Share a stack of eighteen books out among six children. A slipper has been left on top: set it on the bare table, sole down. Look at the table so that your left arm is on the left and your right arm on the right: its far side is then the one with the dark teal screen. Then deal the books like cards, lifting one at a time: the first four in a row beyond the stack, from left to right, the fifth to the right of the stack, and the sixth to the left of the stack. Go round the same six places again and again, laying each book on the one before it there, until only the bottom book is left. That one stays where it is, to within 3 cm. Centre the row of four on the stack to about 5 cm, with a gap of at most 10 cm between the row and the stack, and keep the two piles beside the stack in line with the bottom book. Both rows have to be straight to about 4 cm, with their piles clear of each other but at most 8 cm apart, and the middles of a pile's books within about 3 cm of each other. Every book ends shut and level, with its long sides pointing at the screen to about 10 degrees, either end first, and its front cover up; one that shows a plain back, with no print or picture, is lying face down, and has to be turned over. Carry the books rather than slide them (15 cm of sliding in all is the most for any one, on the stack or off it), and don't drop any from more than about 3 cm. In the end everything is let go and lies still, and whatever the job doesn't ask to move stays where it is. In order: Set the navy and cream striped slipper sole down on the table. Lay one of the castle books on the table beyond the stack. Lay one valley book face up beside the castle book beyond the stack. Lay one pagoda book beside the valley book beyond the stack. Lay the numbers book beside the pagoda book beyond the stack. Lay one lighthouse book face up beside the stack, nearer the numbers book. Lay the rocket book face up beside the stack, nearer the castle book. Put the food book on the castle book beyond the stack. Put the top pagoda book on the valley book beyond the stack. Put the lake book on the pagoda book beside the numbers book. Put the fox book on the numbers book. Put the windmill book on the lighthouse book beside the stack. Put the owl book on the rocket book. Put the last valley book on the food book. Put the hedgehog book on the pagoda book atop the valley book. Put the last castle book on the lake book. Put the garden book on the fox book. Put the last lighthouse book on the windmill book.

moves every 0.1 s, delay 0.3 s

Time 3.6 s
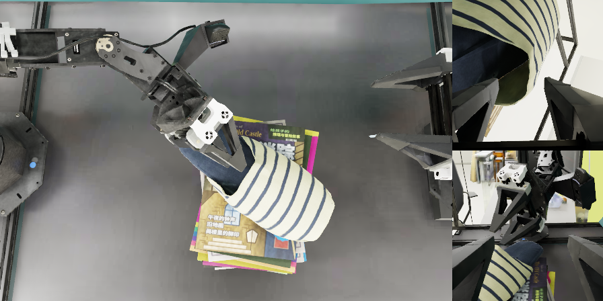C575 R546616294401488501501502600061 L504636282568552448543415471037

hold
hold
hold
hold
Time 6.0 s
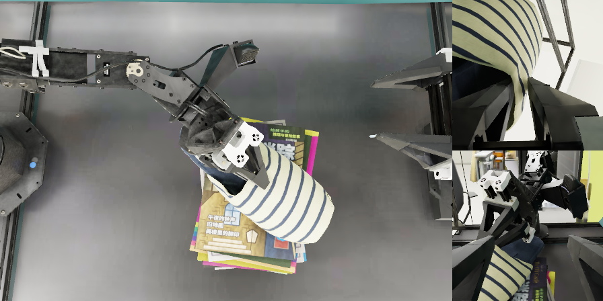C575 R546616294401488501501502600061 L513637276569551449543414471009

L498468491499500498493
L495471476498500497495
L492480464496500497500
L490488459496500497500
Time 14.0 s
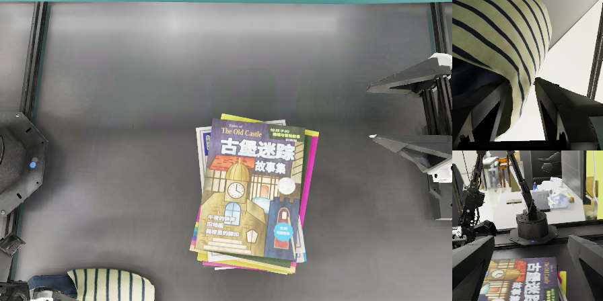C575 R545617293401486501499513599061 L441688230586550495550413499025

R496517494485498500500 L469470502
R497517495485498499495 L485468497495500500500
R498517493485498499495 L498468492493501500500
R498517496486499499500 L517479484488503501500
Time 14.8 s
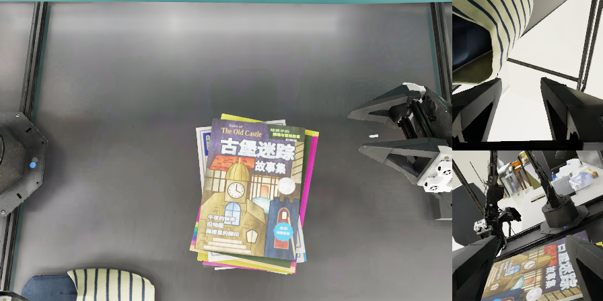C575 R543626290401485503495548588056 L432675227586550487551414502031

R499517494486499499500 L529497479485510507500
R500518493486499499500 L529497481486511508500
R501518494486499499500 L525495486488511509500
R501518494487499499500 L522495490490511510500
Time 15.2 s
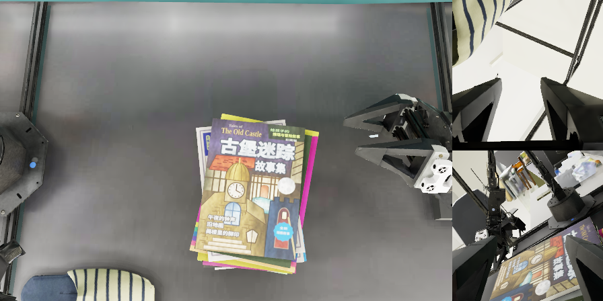C575 R542630290401485505495560580056 L442675219581551470556418510031

R502518494487499499500 L520491494492510511500
R502518493487499498500 L519489497493510511500
R503517491487499499495 L520484502495509511500
R503517491486499499495 L521481505496508510500
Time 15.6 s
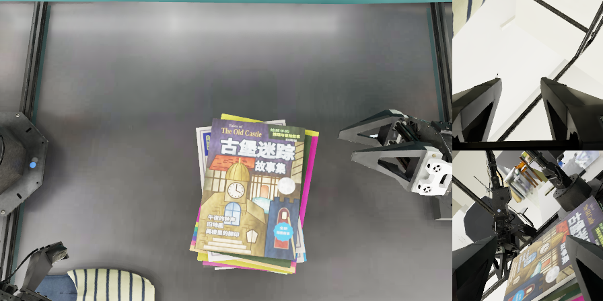C575 R542634288401486508495574567056 L450676215569556454567427511031

R504518490487499499500 L524477512499506510500
R504517491487500499500 L525473517501505509500
R505517491488499499500 L527470523503503508500
R505515491489499499500 L527467524503501508500
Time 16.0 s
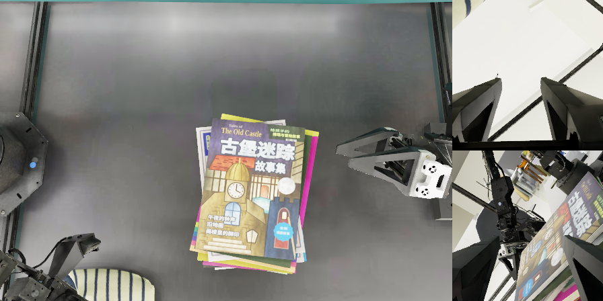C575 R542639285401488510495585552052 L455675217553564445579439505031

R505513493492499499500 L524470520503501505500
R505512493493499499500 L523472522505500504500
R504511493493499499500 L524469524506499504500
R505511492493498499500 L527467528506498503500
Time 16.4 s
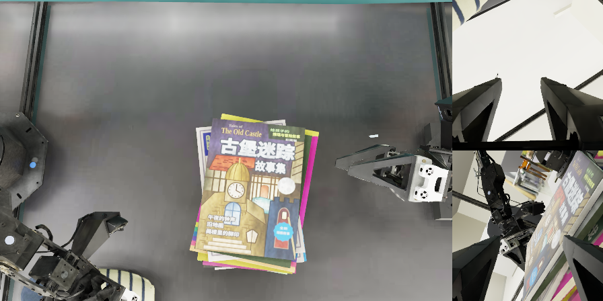C575 R543644282401490512495593538052 L462669225542574447586449497031

R504508494495498499500 L522473520503498501500
R504508495495498499500 L521475521504497501500
R504509495494499500500 L522472524505497502500
R504511493493499500500 L526471531507497503500
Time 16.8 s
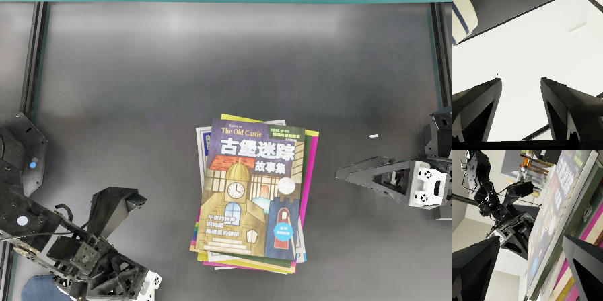C575 R543647280401492512496596528052 L469663234537581454589455491031

R504508494496498499500 L521477524505497502500
R503507495496498499495 L520481525506496503500
R503509494494499499495 L521481528507496504500
R503510493493499499500 L524479535508496504500
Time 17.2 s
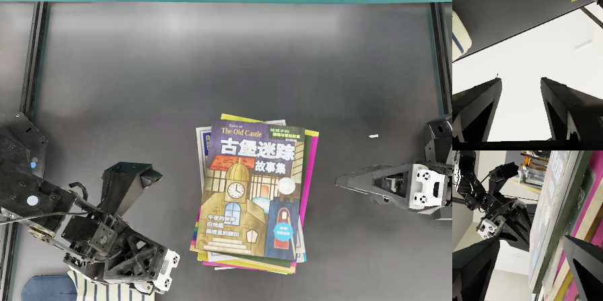C575 R544649278401493513495598520052 L475657243534586462591460488031

R503506494495498500500 L518483527506496503505
R501505495496498500500 L517484527506496503505
R499505496496499500500 L518484530507496504500
R498506495496499500500 L520484538508495506500
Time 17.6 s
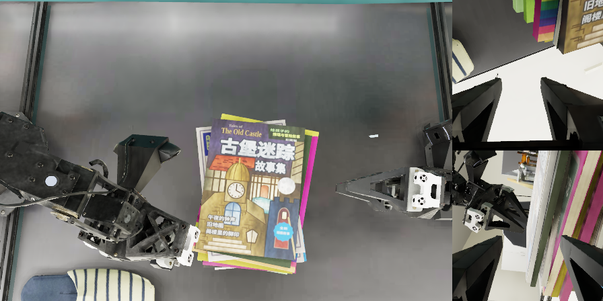C575 R544652276401495513497599512048 L480654253529592472593467487032

R499504496 L517485530506496504500
R498503496498498500500 L514488528506496504500
R497502497498499500500 L513489527505497503500
R496503497498499500500 L513490528505496504500
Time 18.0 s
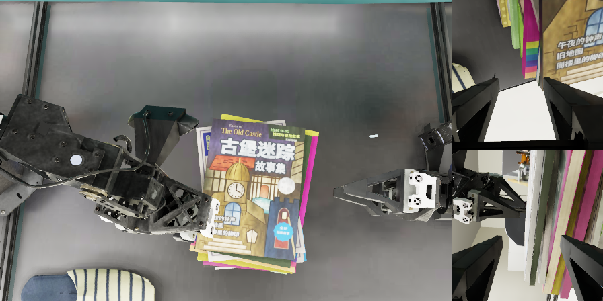C575 R544654275401496513497600506048 L485651263523596483596475486036

R497503499498499500500 L512490526505496503500
R498502500 L510490519503497501500
R497501500 L508494514502497500500
R496501500499499500500 L507497510
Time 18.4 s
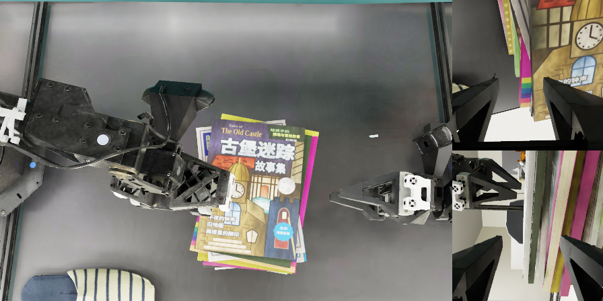C575 R542655274401497512497600503048 L488651272516598491598482487036

R497502501 L506498509501497500500
R497502500 L505498508
R498502500 L505497509
R497501500 L506497508500498499500
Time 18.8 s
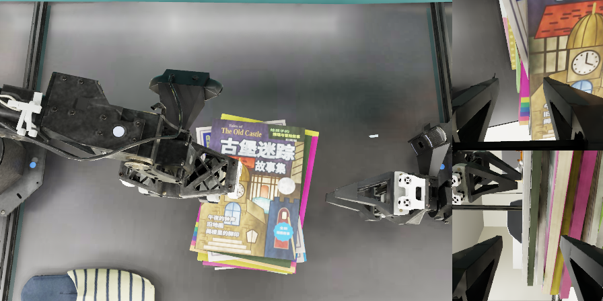C575 R541656274401497512497600501048 L489652277514599495598486488036

R497500501499500500500 L505499508501497500500
L504497506
L504493504
L504493504
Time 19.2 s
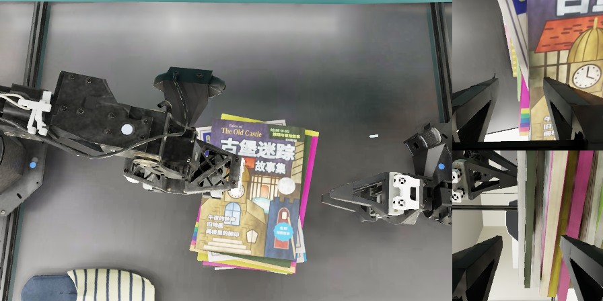C575 R539657274401498512498600500048 L490654278512599496598487488036

L504493504
L504494504
L504493504499498498500
L503494503
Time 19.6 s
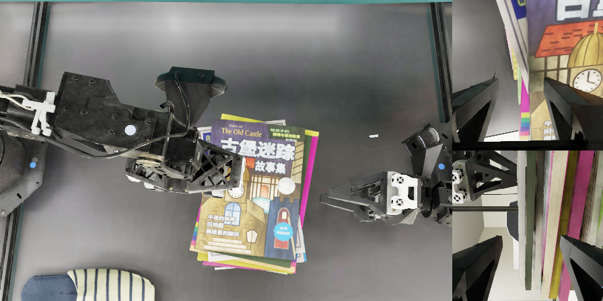C575 R539657274401498512498600500048 L490654279512599497599488488036

L502495500
L501496499
L501496498
L500497500
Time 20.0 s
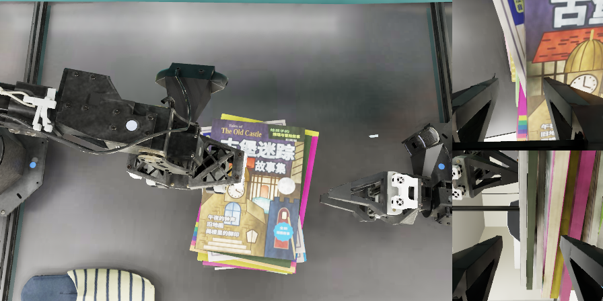C575 R539657274401498512497600500048 L491654280512599497599487489036

L499498499
hold
hold
L500498500
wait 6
L500503500
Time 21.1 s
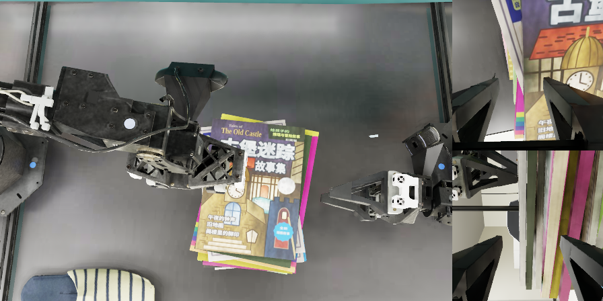C575 R539657274401498512498600500048 L491653280513599496599486490036

L500506500
L500506500
L498509501
L498510501
L498510501
L498509501
L498511501
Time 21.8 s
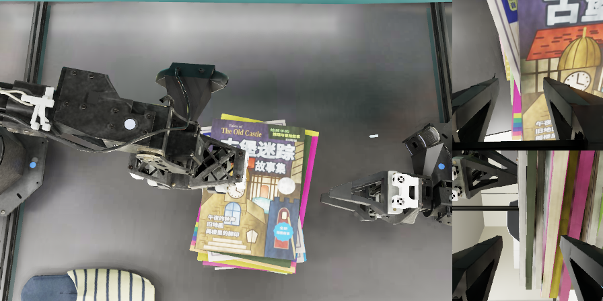C575 R539657274401498512498600500048 L492653280515599496598485490036

L498511501
L498511501
L497512500
L500500500500500500500
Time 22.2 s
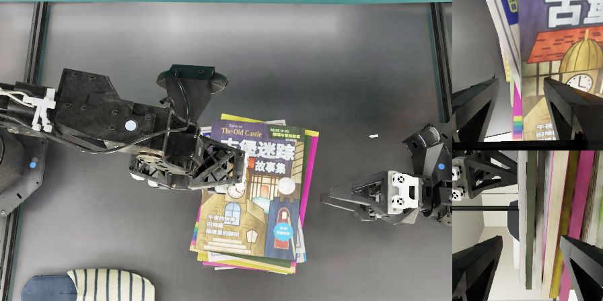C575 R539657274401498512498600500048 L492654280515599496598485490036

L500500500
hold
hold
L507501499
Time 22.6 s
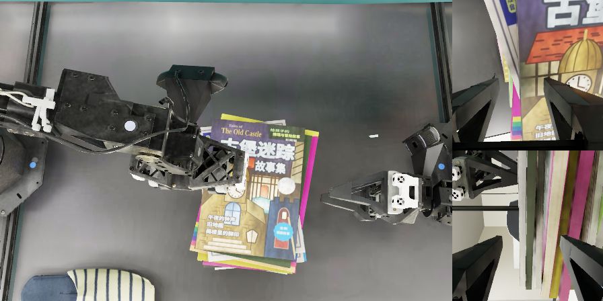C575 R539657274401498512498600500048 L492654280516599496598484490036

L514500499
L518503499
L519505498
L524505498
L528505497
L521505498
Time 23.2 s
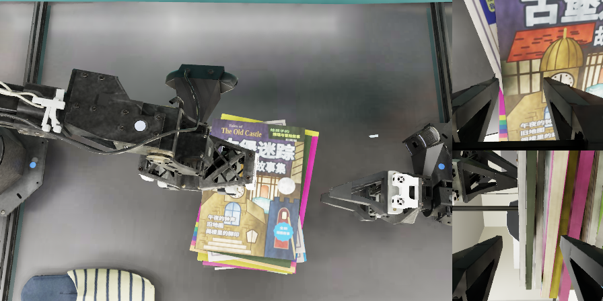C575 R539657274401498512498600500048 L496653279517598496598483490036

L519504498
L519504498
L519504499
L514504499
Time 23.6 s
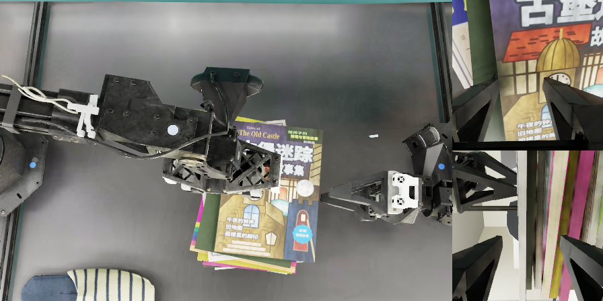C575 R539657274401498512498600500048 L504653278516599496598483490036

L511504500
L510504500
L510505500
L510505499
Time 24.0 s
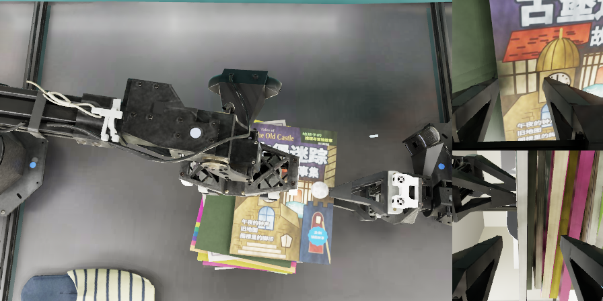C575 R539657274401498512498600500048 L509653277516599496598484490036

L510504499
L509505499
L506504499
L503505500
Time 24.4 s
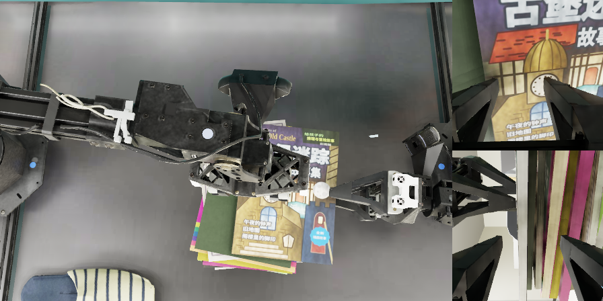C575 R539657274401498512498600500048 L512653277517599496598483490036

L502504501
L501505500
L502504501
L501505500
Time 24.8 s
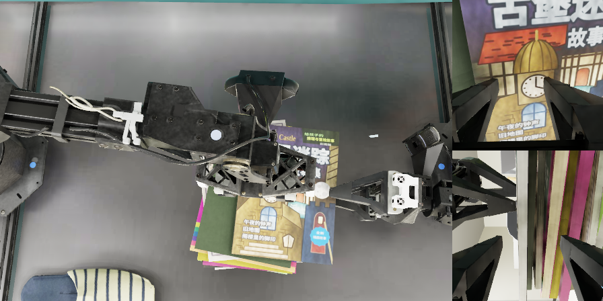C575 R539657274401498512498600500048 L514653277516599496598483490036

L501504500
L500504500
L501503500
L500504500
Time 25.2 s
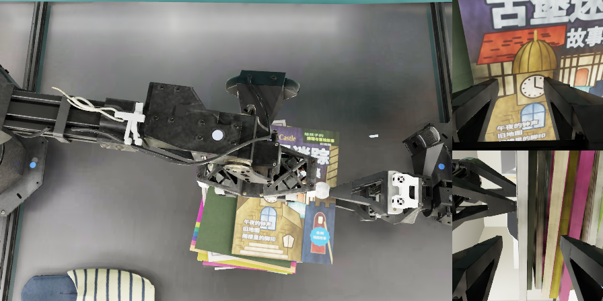C575 R539657274401498512498600500048 L514653277516599496598483490036

L500504500
L500503500
L495496501
L490488502
L484488501
L481490501
L482489502
L487491500
L488493500
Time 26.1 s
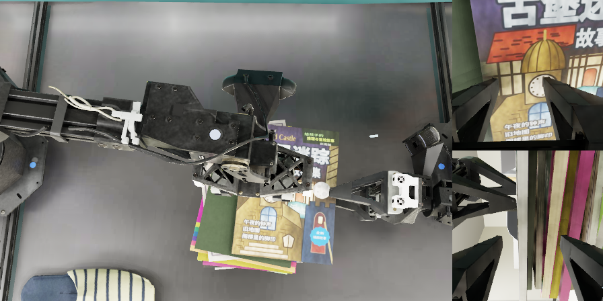C575 R539657274401498512498600500048 L512653277514599496598486490036

L489495499
L489496499
L490497499
L490497499
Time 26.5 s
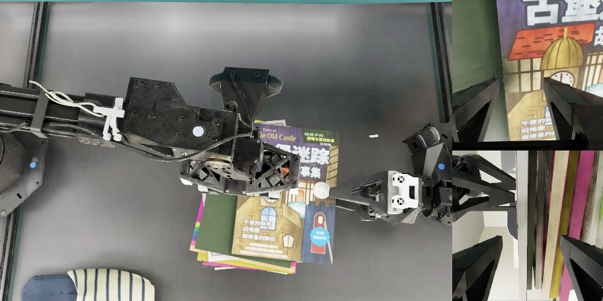C575 R539657274401498512498600500048 L508652278514599496598486490036

L492496499
L494495499
L496493498
L496494498
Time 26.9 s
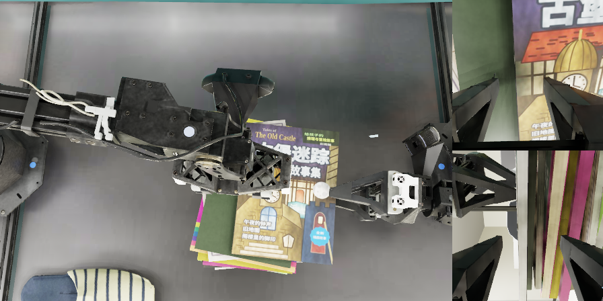C575 R539657274401498512498600500048 L506654278514599496598485490036

L496493499
L496492498
L497495498
L498498498
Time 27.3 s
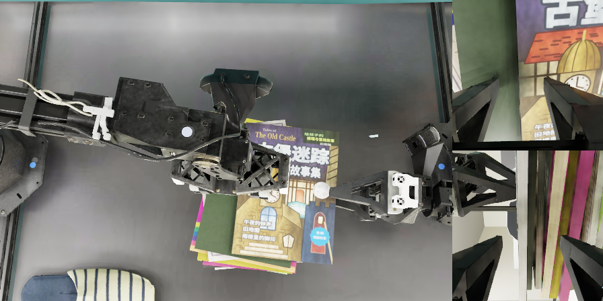C575 R539657274401498512498600500048 L505654278514599496598485490036

hold
hold
hold
hold
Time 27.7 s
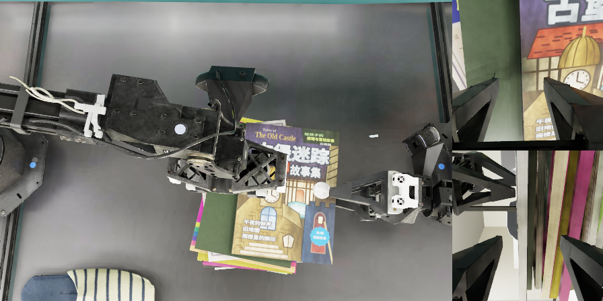C575 R539657274401498512498600500048 L505652278515599496598484490036

L500503500
L501506501
L501508500
L500506501
L500505500
L500505500
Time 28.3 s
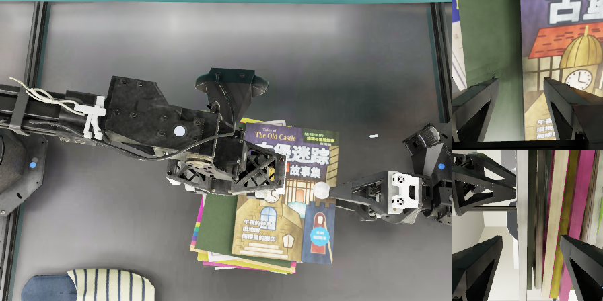C575 R539657274401498512498600500047 L505653278516599496598484490036

L500506500
L500507500
L500508501
L500509501
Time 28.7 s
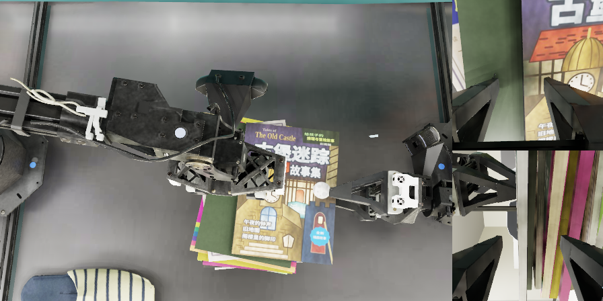C575 R539657274401498512498600500048 L505654278516599496598484490036

L500500500500500500500
hold
hold
hold
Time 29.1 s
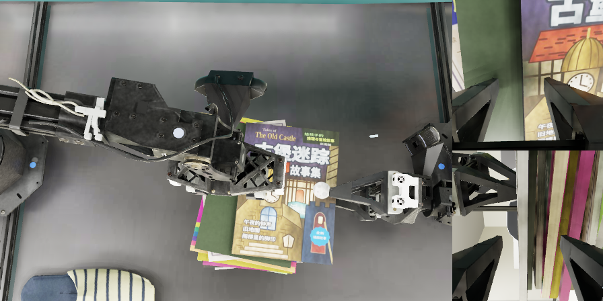C575 R539657274401498512498600500048 L505655278517598495598483490036

L507500499
L513500498
L513501499
L513503499
L514503498
L513503498
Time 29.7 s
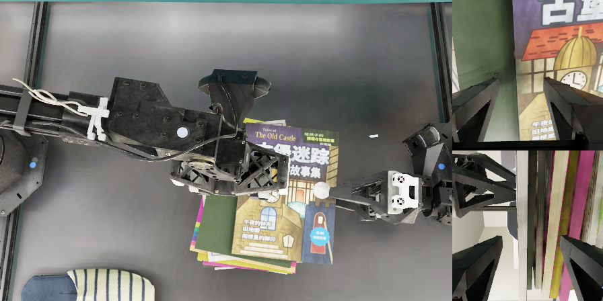C575 R539657274401498512498600500048 L506654278517598495598483490036

L511503499
L510504499
L512504499
L512503499
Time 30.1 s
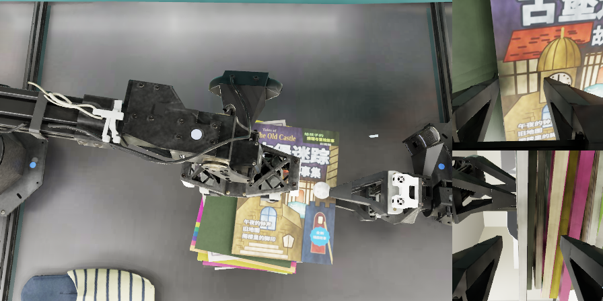C575 R539657274401498512498600500048 L509654277517598495598483490036

L511504500
L509503499
L506504500
L505504501
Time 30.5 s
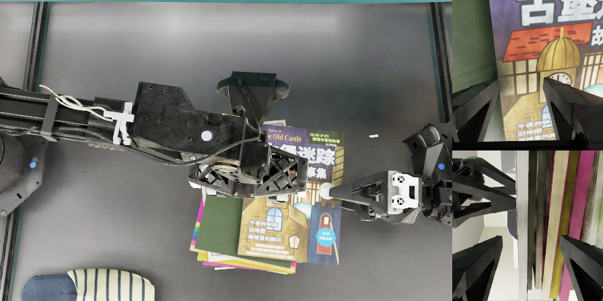C575 R539657274401498512498600500047 L512654277516599496598483490036

L504504500
L504504501
L504504501
L504503500
L502502499
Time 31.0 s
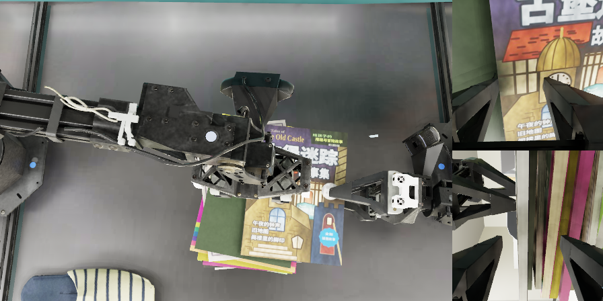C575 R539657274401498512498600500047 L513654277516599496598483490036

hold
hold
hold
hold
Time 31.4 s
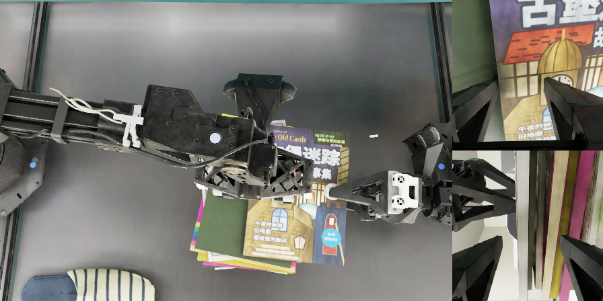C575 R539657274401498512498600500047 L514655277516599496598483490036

R500499500500500501460
R500499500500500500460
R500499500500500500467
R500500501500500499486
R500499500500500499492 L493487503
